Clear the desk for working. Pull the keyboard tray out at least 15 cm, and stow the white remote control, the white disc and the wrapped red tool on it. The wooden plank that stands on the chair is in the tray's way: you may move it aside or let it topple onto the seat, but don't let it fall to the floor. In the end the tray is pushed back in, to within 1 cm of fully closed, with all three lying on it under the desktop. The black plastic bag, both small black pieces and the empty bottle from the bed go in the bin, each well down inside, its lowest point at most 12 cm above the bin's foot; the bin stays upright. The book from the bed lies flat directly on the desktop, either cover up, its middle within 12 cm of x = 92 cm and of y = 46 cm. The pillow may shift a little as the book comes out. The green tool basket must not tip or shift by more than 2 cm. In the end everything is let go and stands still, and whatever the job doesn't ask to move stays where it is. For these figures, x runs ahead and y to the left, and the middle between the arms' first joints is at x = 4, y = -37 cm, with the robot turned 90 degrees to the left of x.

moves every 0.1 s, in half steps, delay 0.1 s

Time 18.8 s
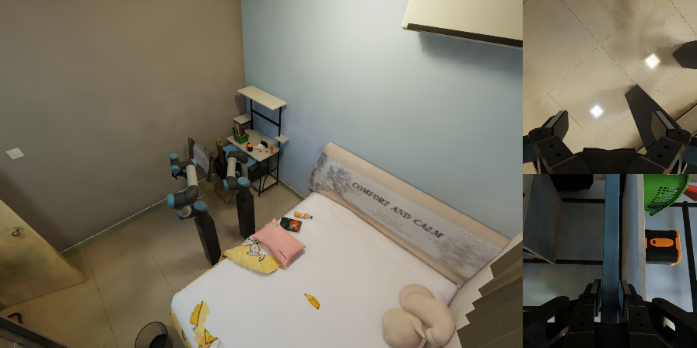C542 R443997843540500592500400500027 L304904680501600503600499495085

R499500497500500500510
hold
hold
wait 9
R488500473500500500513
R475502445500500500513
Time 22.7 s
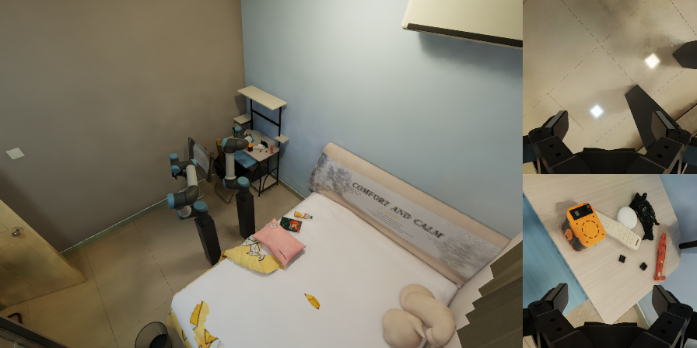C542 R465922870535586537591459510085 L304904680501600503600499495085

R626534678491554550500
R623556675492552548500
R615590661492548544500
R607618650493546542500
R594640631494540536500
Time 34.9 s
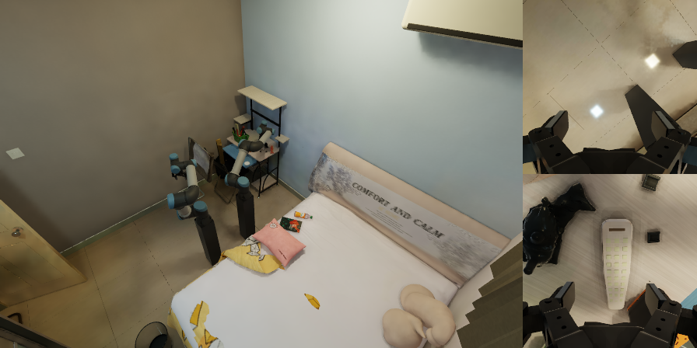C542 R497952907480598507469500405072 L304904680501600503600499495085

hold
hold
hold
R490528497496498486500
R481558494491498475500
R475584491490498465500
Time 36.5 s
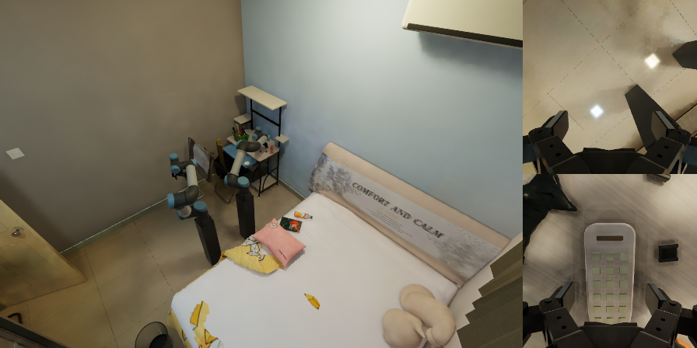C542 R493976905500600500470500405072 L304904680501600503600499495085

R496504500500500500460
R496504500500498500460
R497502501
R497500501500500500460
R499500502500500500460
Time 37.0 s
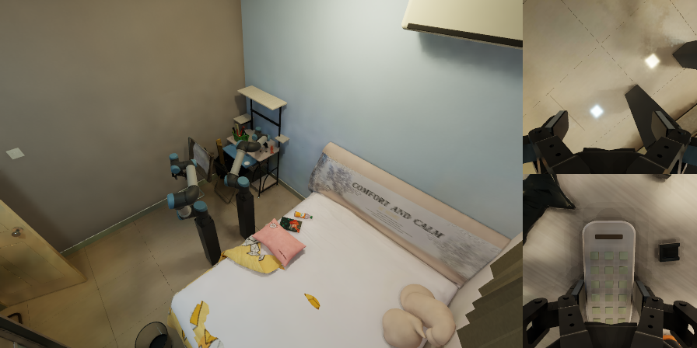C542 R493977905500600500470500404046 L304904680501600503600499495085

R500496500500500500460
R500496500500500500460
R500496500500500500460
R500496500
R500496500
R500496500
R500496500
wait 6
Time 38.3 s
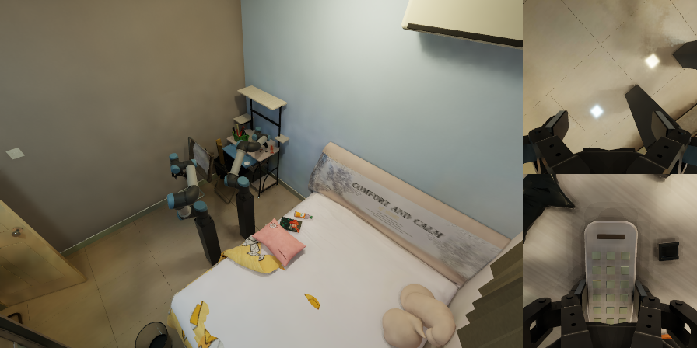C542 R492977905500600500470500404044 L304904680501600503600499495085

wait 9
R500468500
R500436500
R494392494500502500490
R487360491
R471328482500508500490
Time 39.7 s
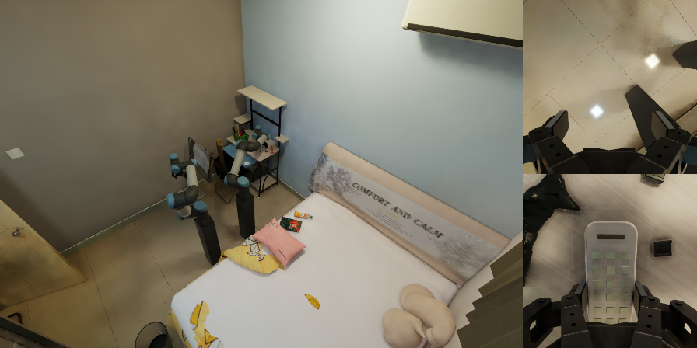C542 R492970905500600500470500405044 L304904680501600503600499495085

R455308473500512500490
R433302459499520502490
R412302448499526502490
R380330428497534501490
R354360413497542501490
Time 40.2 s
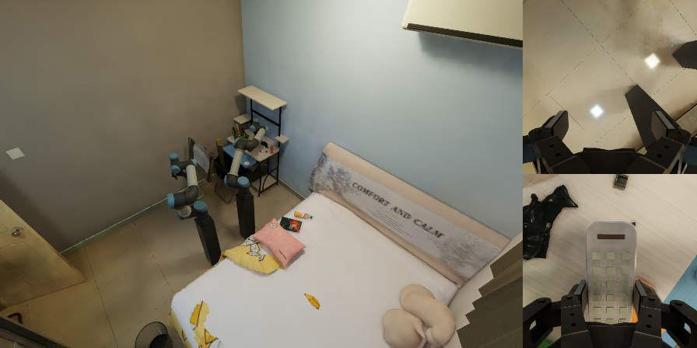C542 R485942901500600501463500407044 L304904680501600503600499495085

R329412400497548501490
R314456389498554499490
R313514388500554500490
R314560389500552500490
R339614403500546500490
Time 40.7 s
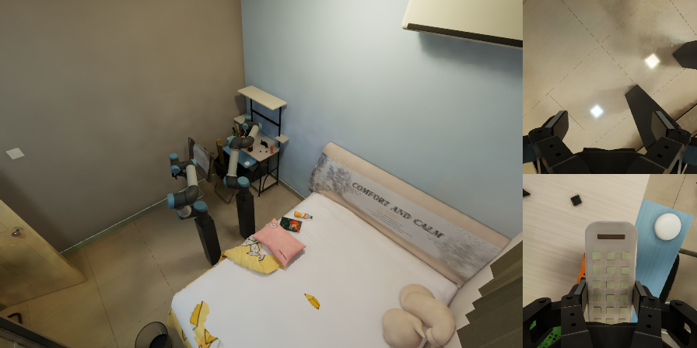C542 R460929887500600500441500419044 L304904680501600503600499495085

R363654416499538502490
R390688431497532501490
R411708442497526501490
R434716455498520499490
R449720463498514499490
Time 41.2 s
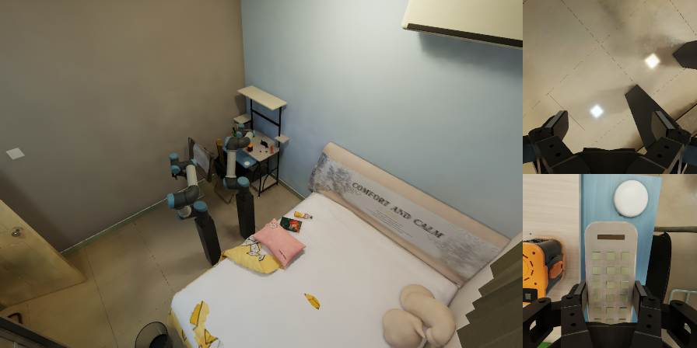C542 R440950876500600501426500432044 L304904680501600503600499495085

R466712475498508499490
R480704482
R489672487
R495642488
R497614489
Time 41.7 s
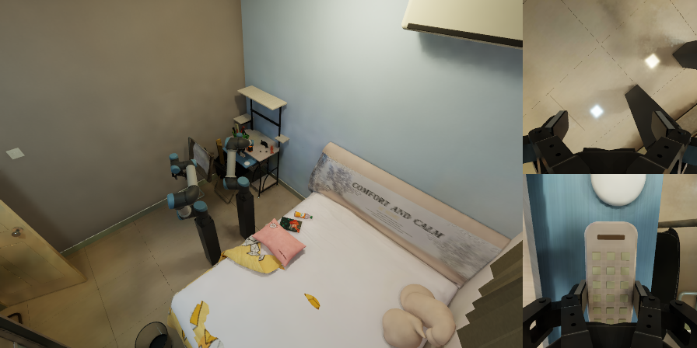C542 R435979874500600501423501436044 L304904680501600503600499495085

R499594490
R499568490
R498550492
R498534492497500501528
R499524493497500501528
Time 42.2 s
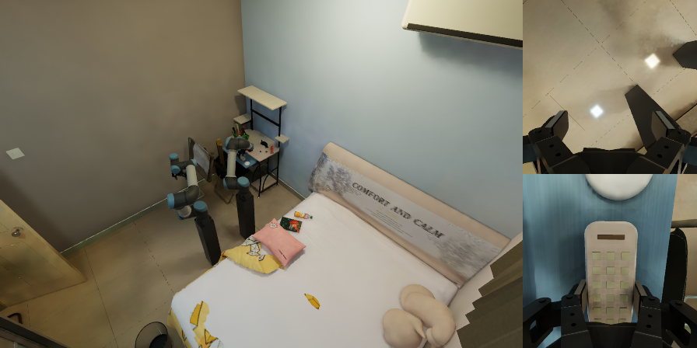C542 R435990873500600501423501436044 L304904680501600503600499495085

R500520491497500501528
R500518491497500501528
R499516493497500501527
R499512493497500501513
R500506496
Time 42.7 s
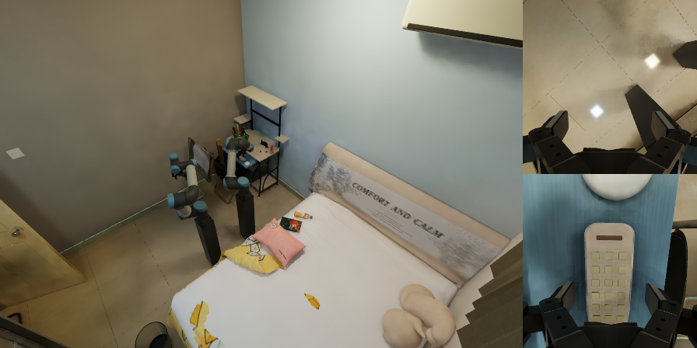C542 R435992873500600501423500436072 L304904680501600503600499495085

hold
hold
hold
hold
R502496501
R501496503
R501496503
R501496503
R501496503
R501496503
R501496503
R501496503
R501496503
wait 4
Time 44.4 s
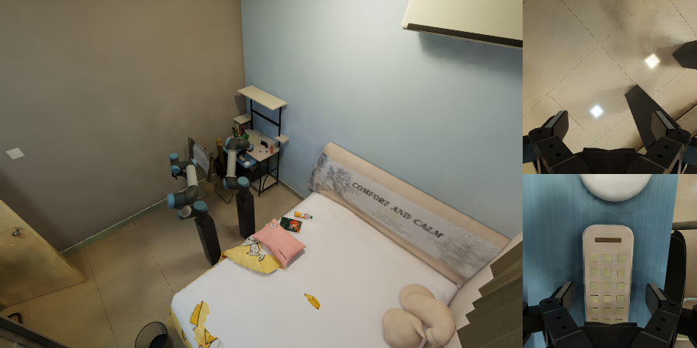C542 R435992872500600500423500436072 L304904680501600503600499495085

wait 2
R500470500
R500438500
R500390500
R501352498
R516328500502504501500
R531314501504508502500
R566310504511514504490
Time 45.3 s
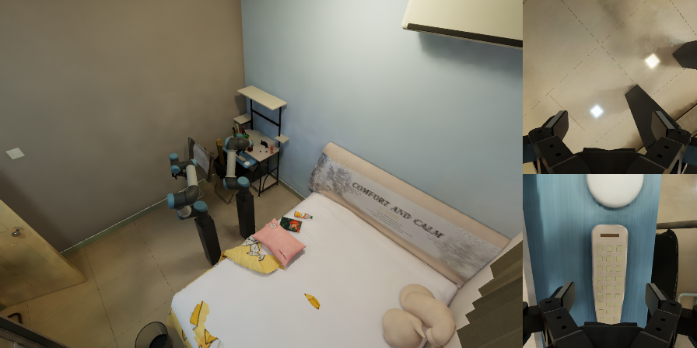C542 R436976873500600500423500436072 L304904680501600503600499495085

R594312508515520506490
R633332511523528508484
R661352515526534510484
R689392517531540510490
R709426518534542512495
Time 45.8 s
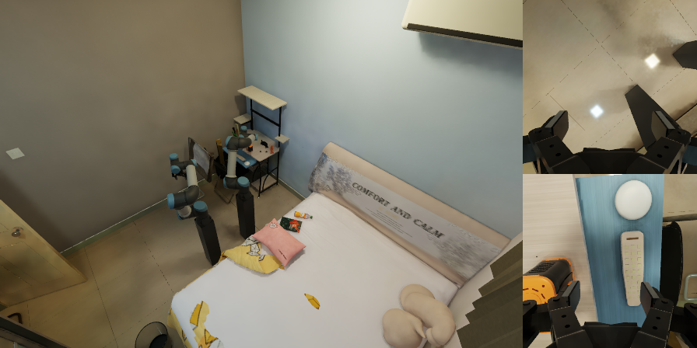C542 R451949874497599510416503446060 L304904680501600503600499495085

R719458520536546513500
R728478520538546514500
R730492521538548514500
R733500520538548514500
R733516520538548514500
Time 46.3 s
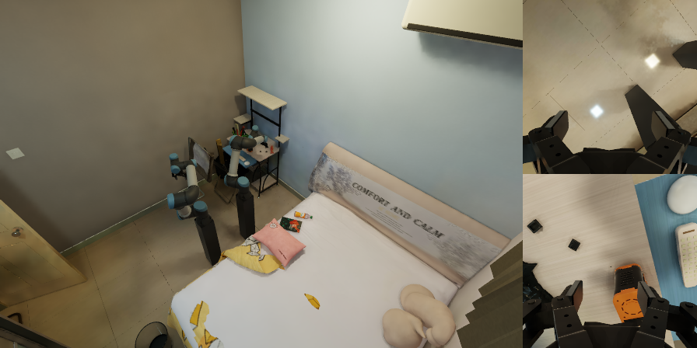C542 R484941878495595529406505468056 L304904680501600503600499495085

R731532519538548514500
R722556519536546513500
R714576517534544512500
R681580515528536511500
R649580511524530511500
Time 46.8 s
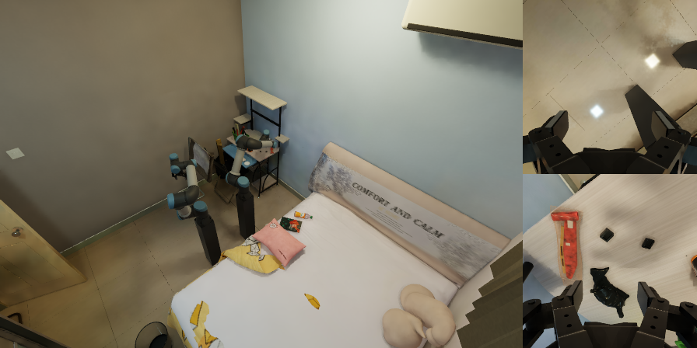C542 R518945882499587549400503492056 L304904680501600503600499495085

R602564506515520506500
R562546504509512505500
R533530502505506503500
R515520501
R506516501
